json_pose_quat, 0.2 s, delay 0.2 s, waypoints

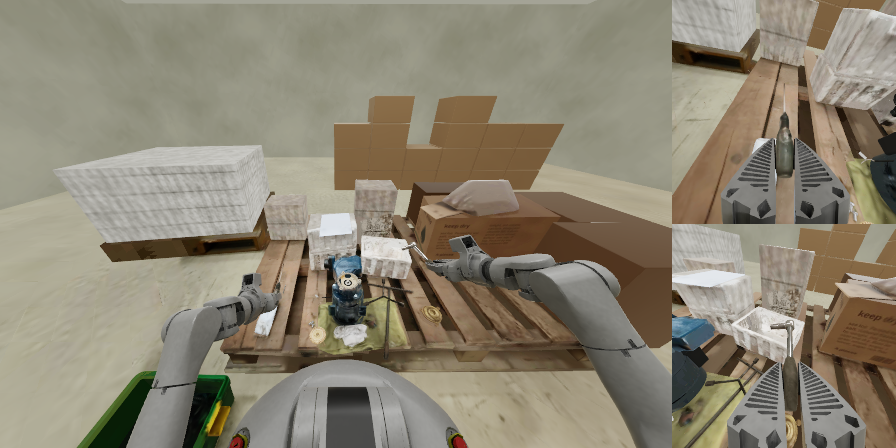R 578 -340 219, 78 12 -61, 25 -96 13, 26. L 545 272 77, 72 -5 -69, 11 -98 18, 33. Base. Camera 36 26 707, 87 0 -50, 0 -100 0
{"right": {"position": [0.578, -0.340, 0.219], "rotation": [0.002, 0.887, 0.143, 0.440], "gripper": 0.026}, "left": {"position": [0.545, 0.272, 0.077], "rotation": [0.062, 0.916, 0.084, 0.386], "gripper": 0.033}, "base": [0.000, 0.000, 0.000]}

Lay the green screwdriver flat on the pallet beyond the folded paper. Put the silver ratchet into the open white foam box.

{"right": {"position": [0.623, -0.322, 0.224], "rotation": [0.035, 0.870, 0.280, 0.405], "gripper": 0.014}, "left": {"position": [0.566, 0.309, 0.078], "rotation": [0.063, 0.917, 0.080, 0.386], "gripper": 0.022}, "base": [-0.001, 0.000, 0.000]}
